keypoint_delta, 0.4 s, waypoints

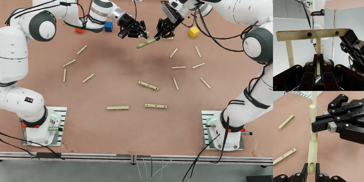R 133 926 742, -62 71 -33, -47 0 88, 17. L 67 882 716, 75 -1 -67, 67 -1 75, 8. Camera 1169, 1 91 40, 100 -2 0

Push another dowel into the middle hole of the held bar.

R499500500493500514509500485 L500500500496500495503500503
